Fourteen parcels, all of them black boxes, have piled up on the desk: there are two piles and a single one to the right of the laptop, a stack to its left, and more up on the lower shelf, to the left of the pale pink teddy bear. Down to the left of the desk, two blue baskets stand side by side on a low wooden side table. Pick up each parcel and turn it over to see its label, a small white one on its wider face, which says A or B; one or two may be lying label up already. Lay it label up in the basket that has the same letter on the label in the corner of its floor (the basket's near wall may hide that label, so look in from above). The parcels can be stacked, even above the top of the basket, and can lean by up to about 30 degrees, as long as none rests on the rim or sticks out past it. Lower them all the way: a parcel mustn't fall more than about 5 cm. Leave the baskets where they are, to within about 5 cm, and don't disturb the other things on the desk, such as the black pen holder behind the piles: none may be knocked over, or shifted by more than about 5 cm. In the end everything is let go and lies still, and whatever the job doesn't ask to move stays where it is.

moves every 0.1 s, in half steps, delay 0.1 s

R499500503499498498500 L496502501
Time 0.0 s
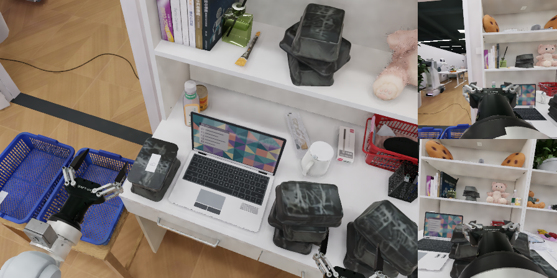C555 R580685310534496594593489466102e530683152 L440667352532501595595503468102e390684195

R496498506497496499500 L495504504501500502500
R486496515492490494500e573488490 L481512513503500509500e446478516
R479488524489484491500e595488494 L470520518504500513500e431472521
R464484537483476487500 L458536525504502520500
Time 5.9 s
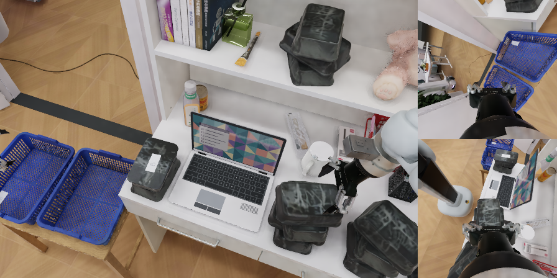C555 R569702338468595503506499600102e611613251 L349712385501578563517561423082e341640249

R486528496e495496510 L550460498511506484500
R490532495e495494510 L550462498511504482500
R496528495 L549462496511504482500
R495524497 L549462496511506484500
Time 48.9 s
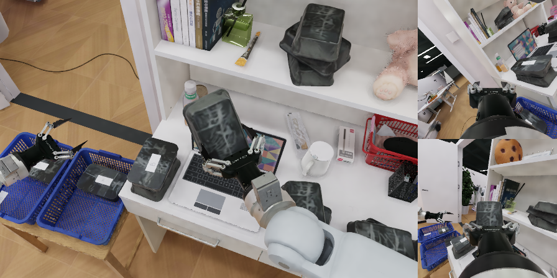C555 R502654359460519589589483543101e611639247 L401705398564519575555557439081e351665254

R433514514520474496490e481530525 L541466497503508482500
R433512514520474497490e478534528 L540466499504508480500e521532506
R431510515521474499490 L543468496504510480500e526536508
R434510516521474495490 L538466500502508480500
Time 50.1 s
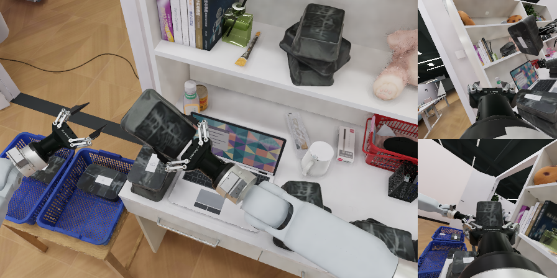C555 R469658364425494565562458567101e599650263 L419687398575492566563541434081e360678258

R485500501506494498490 L508498497e515518501
R485500501506494498490 L508500499499502498500e517520501
R484500501506494498490 L507494502501502496500
R483500499504494499490 L506494500
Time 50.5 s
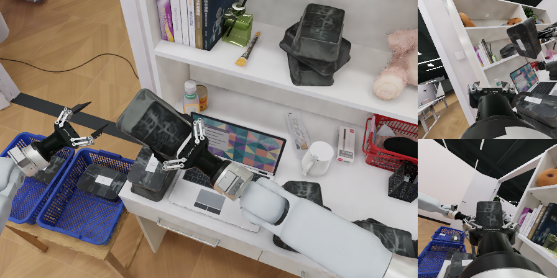C555 R466658365422492562559456567101e597650265 L421685398575489565563540433081e363680259

R489498499 L504502499
R495498497 L502504499
R497496497 L502504499
R497496497 L501504497e508508499
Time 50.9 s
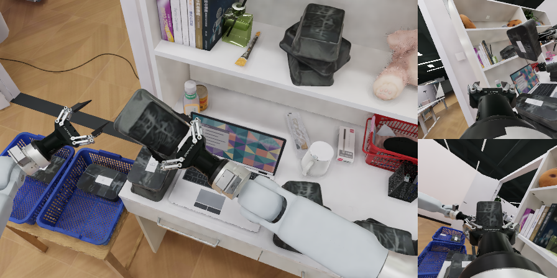C555 R465659365421491561558455568101e596651266 L421684398575488565563539433081e363681259

R497496497 L501506497e508508497
R497496497
R497496499
hold
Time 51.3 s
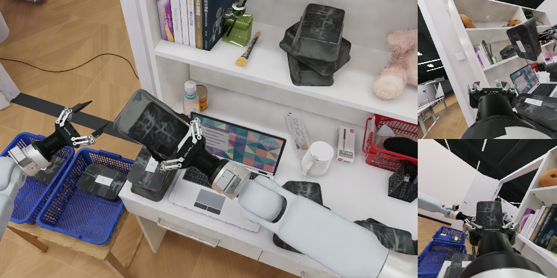C555 R465659365421492561558455568101e596650267 L422685398575488565563539433081e364682259

hold
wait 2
L503498497497500499500
L506496492497500497500
L522482472489502493500
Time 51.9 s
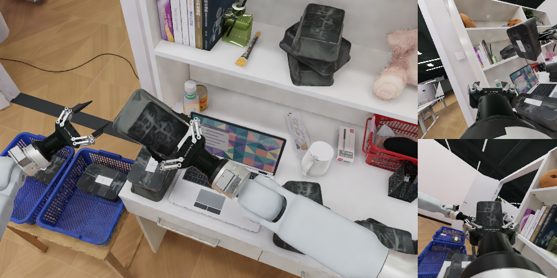C555 R465658365421491561557454568101e596650267 L422685398575489565563538433081e364681258

L535474453482502489500
L539468451484502491500
L539466451484502491500
L541466446481504487500
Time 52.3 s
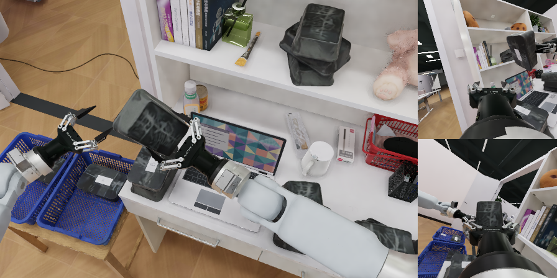C555 R465658365421491561557454568101e596650267 L427681390575492566566525429081e361680250

L544466443481504487500
L544466443481502487500
L546464442481502487500
L544464443482504489500
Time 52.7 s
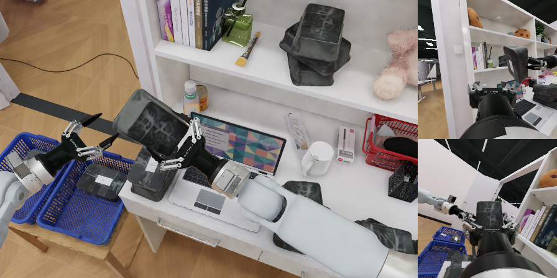C555 R465658365421491561557454568101e596650267 L435675379575495566566507426081e360678241

L542462444482504489500
L542464444481502487500e509504459
L544466443481502487500e512506460
L544464443481504487500
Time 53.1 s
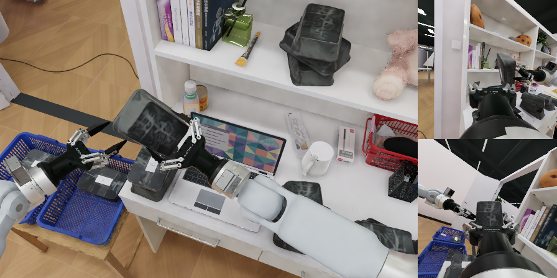C555 R465658365421491561557454568101e596650267 L443668369575498566565489425081e360678232

L544462443481504487500
L541466446482502489500
L556472471485502492500
L568478496489502493500
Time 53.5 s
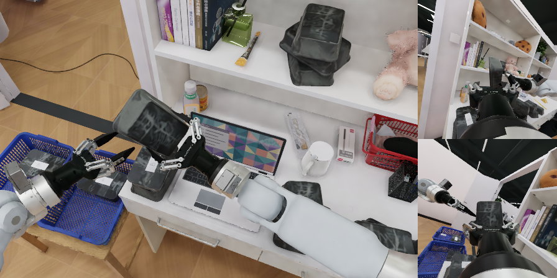C555 R465658365421491561557454568101e596650267 L451662359576501565563473427081e362678227

L548486499494502496500
L537496511e485492537
L539500527e480490555
L530502520
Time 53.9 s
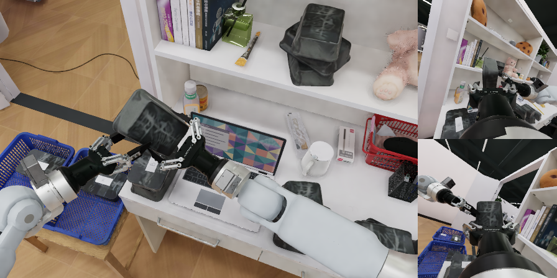C555 R465658365421491561557454568101e596650267 L461660361576502565562468428081e362679233

L516502509
L506502504500500500460
L503500501500500500460
L501502502500500500460
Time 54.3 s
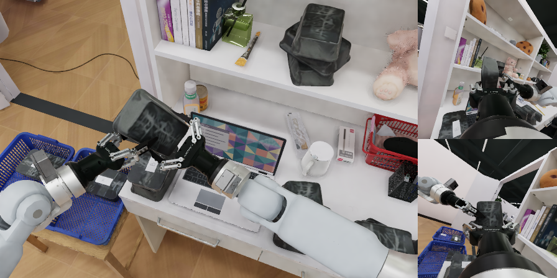C555 R465658365421491561557454568101e596650267 L464660363576502564562468428061e361679238

L502502499500502500460e493492504
L501502502500500500460e492492503
L498502501500500500460
L498500501500500500460
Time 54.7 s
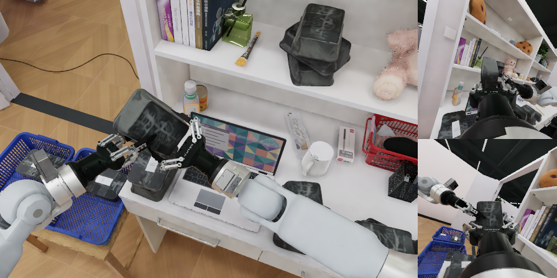C555 R465658365421492561557454568101e596650267 L464660363577502564561468428046e360679238

R499500498500498500514 L499502503
R501498497
R510494486 L489506512
R519492481 L483508518
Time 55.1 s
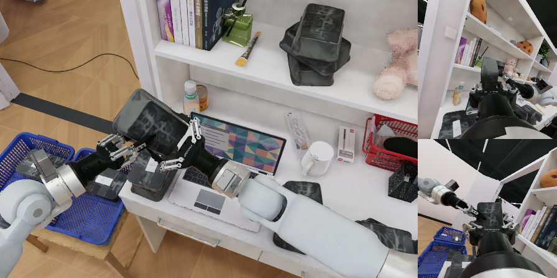C555 R464658364420491560557454569101e597650266 L463661364577502564561468428046e360678239

R535494473497504499500 L466520530506498506490
R544496468493506498500 L453530535512498511490
R540496470492506496500 L452532533510498511490
R537504479490508495500 L450538527513496515490
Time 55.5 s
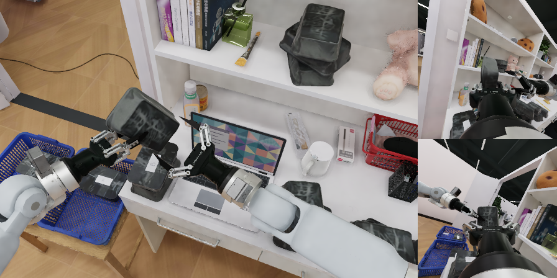C555 R471657359422494562558456569101e602648260 L457665369576502565563475426046e358676240

R537514485484512497500e521498463 L449540519519496519490
R538520487482512496500e519500462 L447548518520496521490
R535522486482512496500 L447546518522498522490
R539522489482512496500 L445546518520496523490
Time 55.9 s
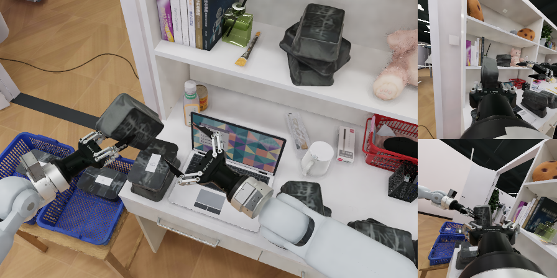C555 R478660356427504568562462568101e607646253 L446674373574503567567496426046e356674238

R538522487482512496500 L443548519520496521490
R540520489484514495500 L446546516522498520490
R538518487484512495500 L445550518520496521490
R537518490483512493500 L447550518520496521490
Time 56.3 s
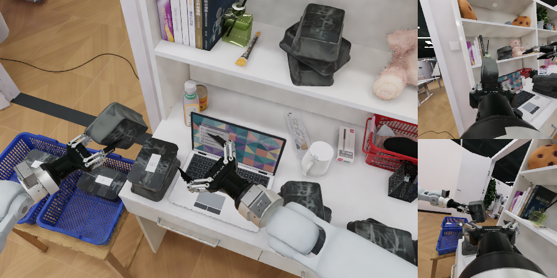C555 R486665353434516573567469567101e610644247 L435683377572504569567519429046e356673237

R539516491483514493500 L446548516520496521490
R539518489484512495500e509500476 L446550516520496521490
R539520489484512495500e509502476 L445548518522496520490
R539522489482514496500 L444548516518496521490
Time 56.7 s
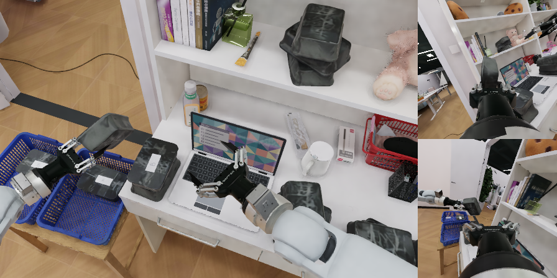C555 R494669351442529576572474564101e612642243 L424693380570504571564542435046e356673237

R536520488482512496500 L442546515514494523490
R538518487484512497500 L440540510506494523490
R540514489484514497500 L439538506500494525490
R539516485484514497500 L438534504497496528490
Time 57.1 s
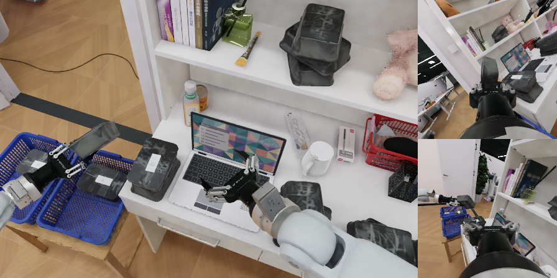C555 R501674349450541577578481560101e614641239 L413703382566511574557557441046e355672237

R539512485487514498500 L437534500492496528490
R540514482485516499500e509474484 L437532500492494528490e485478494
R539514485485516499500e509470489 L439534499494494527490e490482495
R539514485487514498500 L441532499494496527490
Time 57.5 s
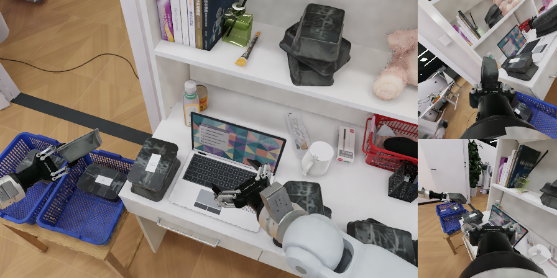C555 R509677345459550577584487553101e615638236 L399711382559528575546566440046e352667236

R540516482487514498500 L437534500494496527490
R540514482487514498500 L437532502494496527490
R539512485487514498500e507470489 L437536500492494528490
R539514485485516499500e506464492 L437532502494494527490
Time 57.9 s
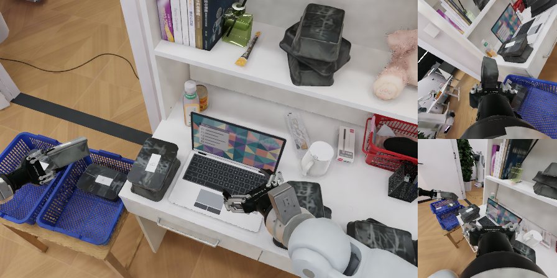C555 R517680342468558575589491545101e616635234 L387719382550543575533571438046e349662236

R541514484485516499500 L439532499494496527490
R539514483487514498500 L437534500494494527490
R541514484487514498500 L435532503494494527490
R539512485485514499500e503472491 L439534499492496528490
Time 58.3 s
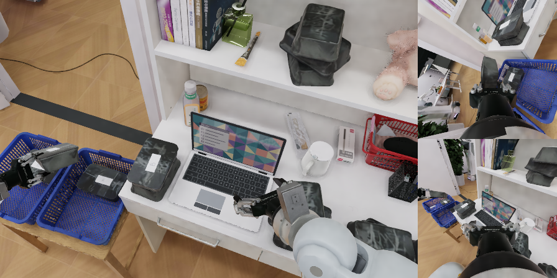C555 R525684338476566571593495536101e617630232 L373726381537555575520574436046e347658237

R542512486487516498500e504466492 L439534499492496528490
R544512487487516498500 L439536499494494527490
R541516484485516501500 L438538498494494527490
R544514485487516498500 L440538497492496528490
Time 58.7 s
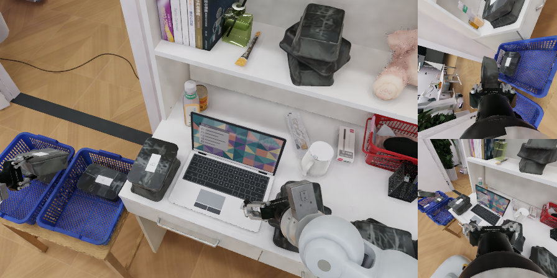C555 R532687334484574565597498526102e618626231 L360733381521565573507574433046e345654240

R544514485485516499500 L439536499492496528490
R542514486485516499500e501472496 L439536499492496528490
R544514487487516498500e501468496 L438536498494494527490
R544514487487516498500 L439534499495494529490
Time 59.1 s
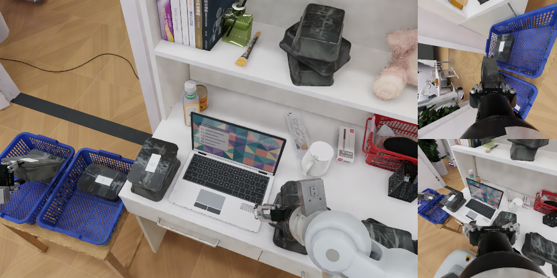C555 R540690330491581558599500515102e618623230 L347741381504571570494570429046e344650245

R544514487485516499500 L438536498492496528490
R544514487487516498500 L439534499492496528490
R544514487487516500500 L435534501495494529490
R540520487487512500500 L441540499494496527490
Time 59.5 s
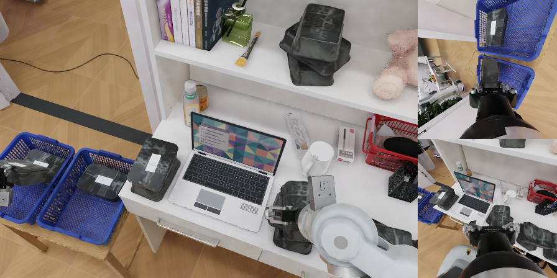C555 R547693327498587550600500504102e618620230 L334748381486573566482564425046e343649251

R543524490491510499500e501484485 L441544499494496525490
R538524487494510500500e503484482 L445540499495494523490
R539526489496506499500 L461552503496496514490
R535532492 L475568502497498505490
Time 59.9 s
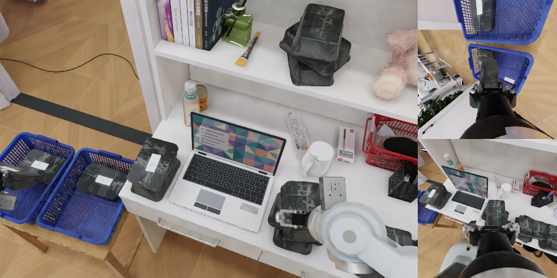C555 R554697324501589545600500498102e618618227 L323757381472572564473558423046e345653256

R535534490 L477568499499498503490
R530532488 L479558501
R524528490 L484548503
R520524491e501490485 L490540501
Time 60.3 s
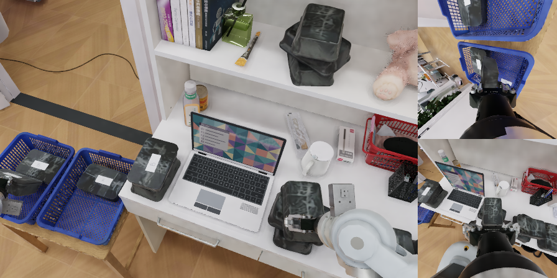C555 R560702323501589545600500498102e619620222 L319769382470572563472557422046e350663259

R516518492e499484492 L491528499
R518510498 L494522500
R515510499 L494520502
R512510498 L497520499
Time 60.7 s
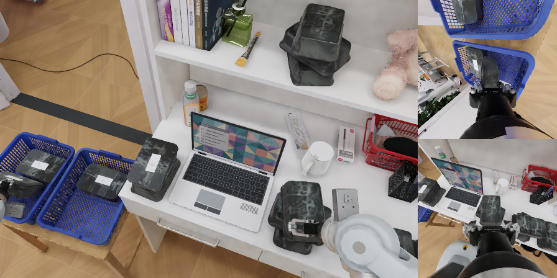C555 R562705322501590544600500498102e619618221 L318775382470572563473557422046e353667261

R511510496 L497518499
R511510496e501486496 L498516501499498503490
R511510496e499482498 L498514501
R513506500 L498512501
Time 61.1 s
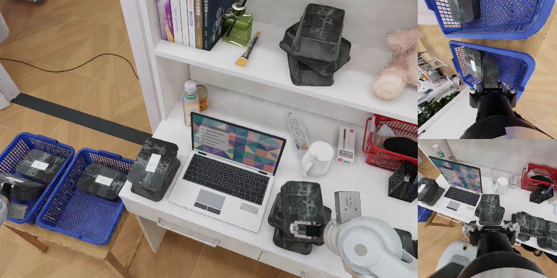C555 R564707321501590544600500498102e619617220 L317778382469572562473556422046e355670263

R509506501 L498512501
R506504500 L501508502
R504502501 L502504499
R504502501
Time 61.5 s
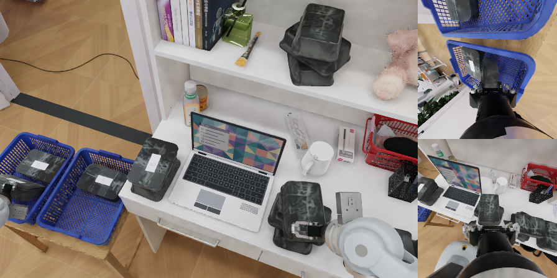C555 R564707321501590544600500498102e619616219 L317780382469572562473556422046e357671263

R504502501
R504502501
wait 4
R499502503 L501502502502502499490
R500504506 L501504504506502498490
R498514532500502500500 L504514511516500492490
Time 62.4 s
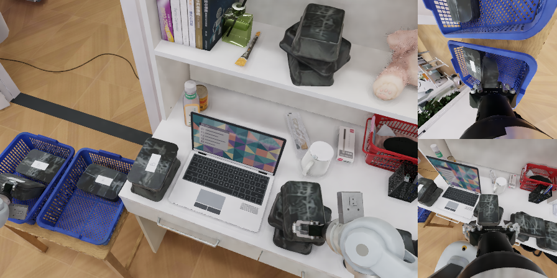C555 R565708322501590544600500497102e619616220 L317780383470571563472557423046e357672263

R498524558 L510520522528500489490
R498520543 L502518512518498492490
R499518542500502500500e489482554 L496512506511498496490
R499522553500504500500e484480566 L497502516514500497490
